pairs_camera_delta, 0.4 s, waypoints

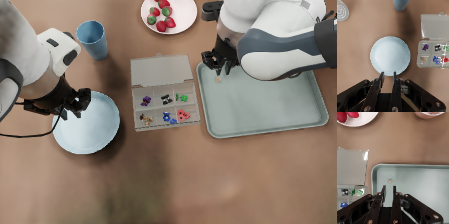R 152 -118 771, 2 36 93, 99 -14 3, 21. L -223 2 633, 1 36 93, 99 -14 4, 27. Camera 750, -1 -36 -93

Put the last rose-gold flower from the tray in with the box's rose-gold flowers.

R: position x=-3 y=+1 z=+0 rotation rx=-0.3 ry=-0.6 rz=+0.3 grip=+1 | L: position x=+0 y=+0 z=+0 rotation rx=-0.5 ry=+0.0 rz=+0.3 grip=+1
